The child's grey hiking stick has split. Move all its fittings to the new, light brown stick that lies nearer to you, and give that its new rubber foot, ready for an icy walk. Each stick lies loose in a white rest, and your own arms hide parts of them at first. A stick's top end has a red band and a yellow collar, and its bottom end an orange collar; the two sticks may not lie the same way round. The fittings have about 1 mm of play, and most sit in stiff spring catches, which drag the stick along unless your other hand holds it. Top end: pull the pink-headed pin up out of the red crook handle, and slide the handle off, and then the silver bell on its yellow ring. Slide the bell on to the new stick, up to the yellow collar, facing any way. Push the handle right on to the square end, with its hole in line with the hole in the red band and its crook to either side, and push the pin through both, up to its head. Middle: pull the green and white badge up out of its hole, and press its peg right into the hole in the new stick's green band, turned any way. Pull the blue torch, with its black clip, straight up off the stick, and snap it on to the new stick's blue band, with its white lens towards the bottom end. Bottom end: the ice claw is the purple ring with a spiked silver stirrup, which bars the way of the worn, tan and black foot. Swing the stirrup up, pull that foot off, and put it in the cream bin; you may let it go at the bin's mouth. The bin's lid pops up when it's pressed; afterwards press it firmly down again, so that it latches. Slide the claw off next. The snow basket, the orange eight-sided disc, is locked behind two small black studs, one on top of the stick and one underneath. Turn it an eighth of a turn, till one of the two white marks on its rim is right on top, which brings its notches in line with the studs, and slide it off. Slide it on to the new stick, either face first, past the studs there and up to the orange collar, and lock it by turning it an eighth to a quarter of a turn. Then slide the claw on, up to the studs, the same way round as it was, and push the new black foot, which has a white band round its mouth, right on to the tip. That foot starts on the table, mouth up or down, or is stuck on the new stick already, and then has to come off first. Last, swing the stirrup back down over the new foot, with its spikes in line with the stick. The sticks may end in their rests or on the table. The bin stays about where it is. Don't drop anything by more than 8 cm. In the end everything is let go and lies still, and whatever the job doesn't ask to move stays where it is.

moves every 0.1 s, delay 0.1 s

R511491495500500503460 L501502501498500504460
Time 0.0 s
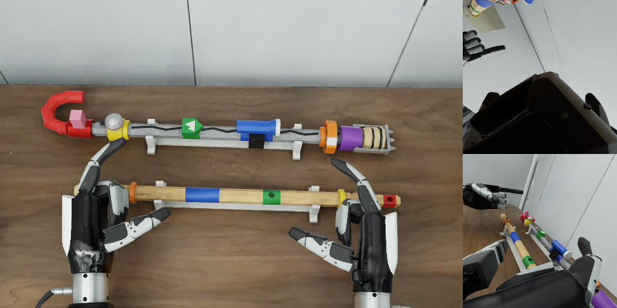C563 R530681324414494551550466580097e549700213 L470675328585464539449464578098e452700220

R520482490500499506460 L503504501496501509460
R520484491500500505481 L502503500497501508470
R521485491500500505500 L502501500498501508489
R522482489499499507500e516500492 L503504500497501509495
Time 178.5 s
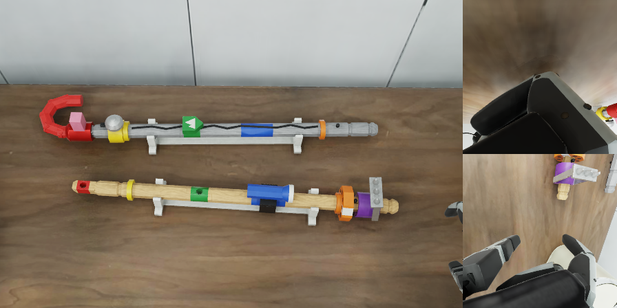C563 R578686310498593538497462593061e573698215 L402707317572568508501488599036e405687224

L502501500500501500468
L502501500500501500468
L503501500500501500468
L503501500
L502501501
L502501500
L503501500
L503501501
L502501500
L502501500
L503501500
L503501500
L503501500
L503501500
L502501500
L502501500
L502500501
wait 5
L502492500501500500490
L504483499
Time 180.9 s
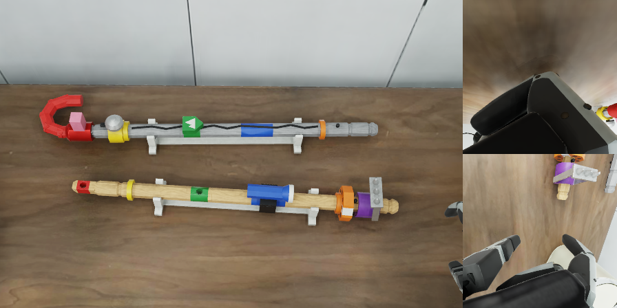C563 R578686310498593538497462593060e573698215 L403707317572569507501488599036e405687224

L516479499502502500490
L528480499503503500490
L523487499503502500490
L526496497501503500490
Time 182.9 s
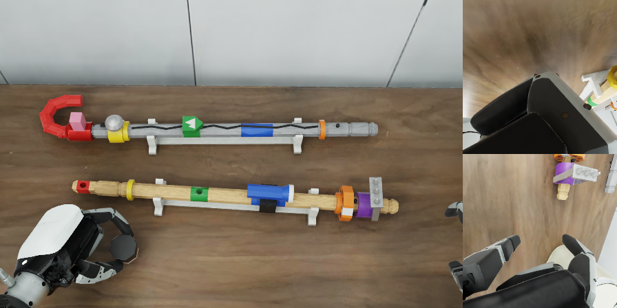C563 R578686310498593538497462593060e573698215 L464702311572569493524484596036e436698223

L539496499501504499490e532503504
L540496499501504499490e536503504
L528495500502503499490
L527495499502503499490
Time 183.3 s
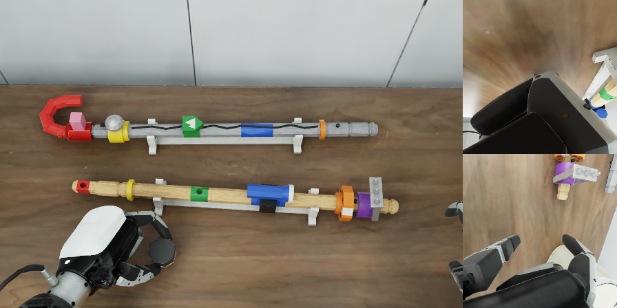C563 R578686310498593538497462593060e573698215 L478702310572569489530484594036e446699224

L531498499501503500490
L538498498501504499490
L541497498501505499490
L539498499501504500490
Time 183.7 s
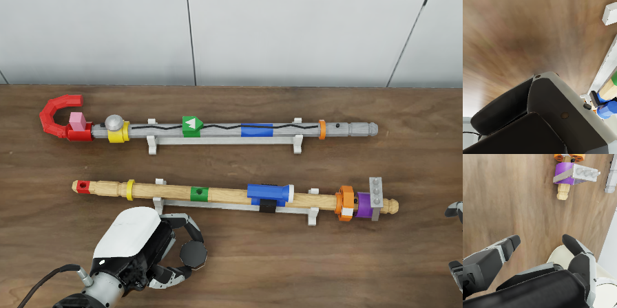C563 R578686310498593538497462593060e573698215 L490702308570570487534483593036e454699224

L539497499501504499490
L540497498501504499490
L539498498501504499490
L540498498501505499490
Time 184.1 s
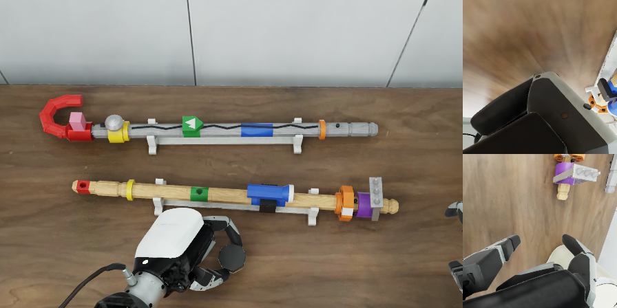C563 R578686310498593538497462593060e573698215 L504702307569570484538482591036e462698224

L526498499500503500490
L527498499500503500490
L530498500501503500490
L534499499501504499490
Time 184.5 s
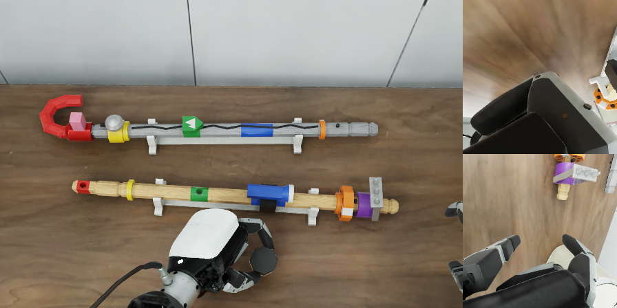C563 R578686310498593538497462593060e573698215 L515702306568571481543482589036e468697225

L524498499
L517502500498502500490
L515504501497501500490e503498507
L515504501497501500490
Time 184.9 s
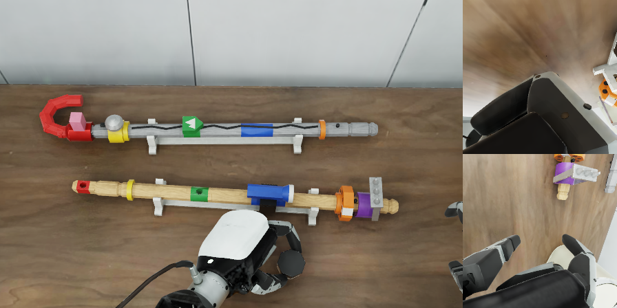C563 R578686310498593538497462593060e573698215 L524703306568570478546484588036e472696225

L512504501498501500490
L507502502
L502503502498500500490
L500505502
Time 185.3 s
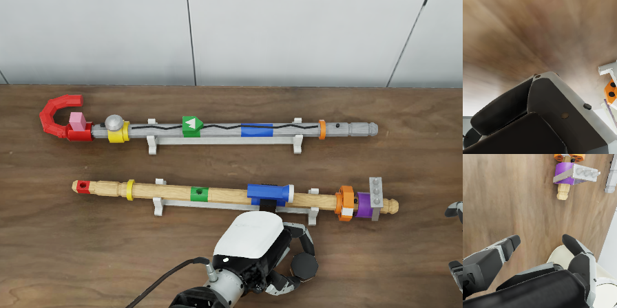C563 R578686310498593538497462593060e573698215 L527704305567570475547486587036e473695227

L499506502498499500490
L499508501497499499490
L499506502
L498505502
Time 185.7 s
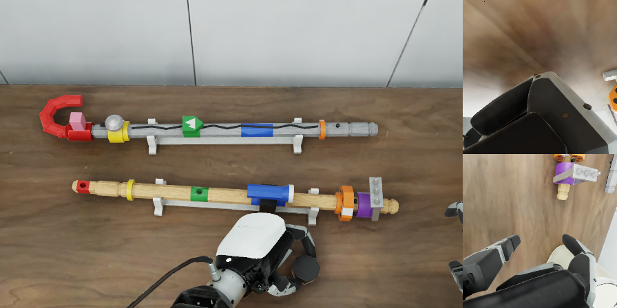C563 R578686310498593538497462593060e573698215 L528707305567569473547488587036e473695227

L497504502
L497504501
L497503501
L497502501
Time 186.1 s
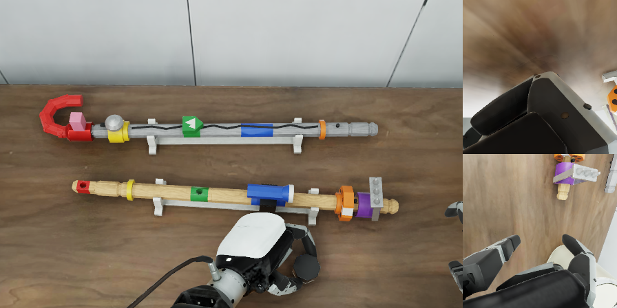C563 R578686310498593538497462593060e573698215 L528707305568568473547488588036e473695227

L497502502
L497502502
L497503502
L497503501
L497503501
L497503501
L497502501
L497503501
L497502502
L497502502
L498502501
L498502501
L498502501
L498502501
L498502501
L498502501
L498502501
L498502500
L498502500
L498501501
hold
L498501501500500501526
L498501500500500501526
L498502501500500501522
L499500500500500500506
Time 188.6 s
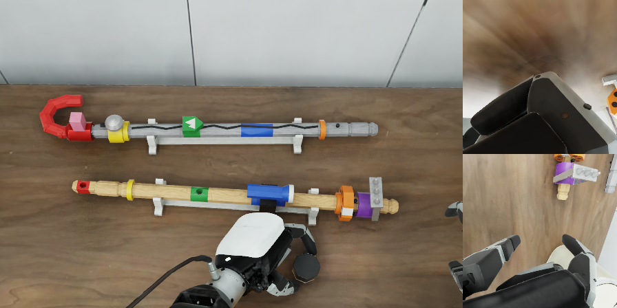C563 R578686310498593538497462593060e573698215 L528708306568568473547488588051e473695227

hold
L500498500
L500498501
L500497501
L499497500
R489502498501499494500 L496489502504500500500
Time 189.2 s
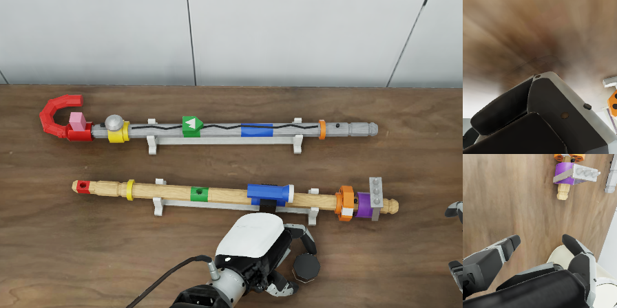C563 R578686310498593538497462593060e572698214 L528708305568568473547489588051e473695227

R478504496502498489500 L493480503507499500500
R463506495503495486500 L483476509509497503490
R458508494503494485500 L476476513508495505490
R466507495502495490500 L480483511506496504500
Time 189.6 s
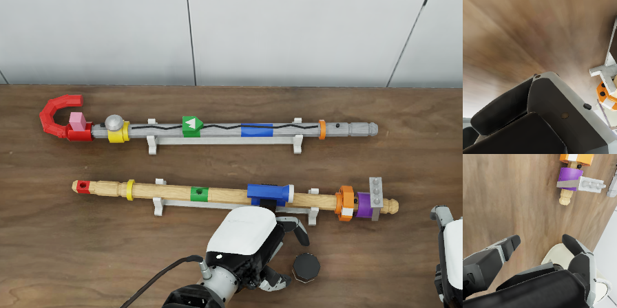C563 R570688309517590541487461591060e566699211 L522702308566573481544483588048e472696228

R470506495501496492500 L479486514504495505500
R474505495502497490500e489501489 L472491518502492507500
R468506495502495489500e489500487 L467491522502491508500
R477506496501496494500 L480491515503494505500
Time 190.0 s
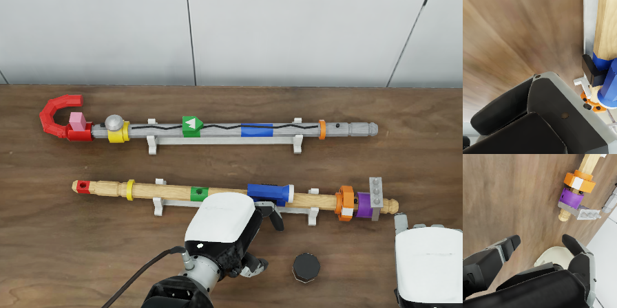C563 R559689308528585544477461589060e559700207 L512699314560579489538484591048e470695231

R478506496500497494500 L480492515503494505500e505497507
R478506496501498490500 L475493517502493506500e506496509
R469507496502496489500 L470491520502491507500
R476507497500496493500e497500494 L481492514502494505500
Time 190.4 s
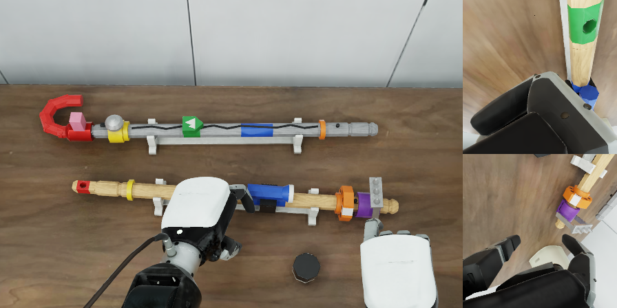C563 R552690307538580547470463588060e555700204 L502698321553585496530486594047e469694235

R478507496500497494500e500500496 L482492514502495505500
R480505497502498491500 L474493517501493507500
R474506496502497490500 L467492522502491508500e502494515
R478506497500497493500 L478493517502494505500e507495509
